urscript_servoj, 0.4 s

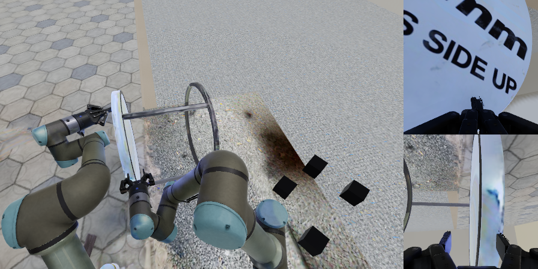R joints 136 -61 120 -203 -142 36, 467 126 494, 91 -18 -38, 22 97 8, 64. L joints 87 -45 72 -173 -152 53, 802 105 614, 35 -90 -26, 90 24 36, 1. Camera -69 118 1321, 53 -34 -77, -54 -84 0
servoj([2.3781, -1.0696, 2.1027, -3.5400, -2.4751, 0.6252]) # right
rq_move(69) # right
servoj([1.5186, -0.7846, 1.2558, -3.0228, -2.6582, 0.9321]) # left
rq_move(253) # left

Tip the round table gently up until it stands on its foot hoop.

servoj([2.3510, -1.1407, 2.1428, -3.5279, -2.4419, 0.5865]) # right
rq_move(71) # right
rq_move(254) # left
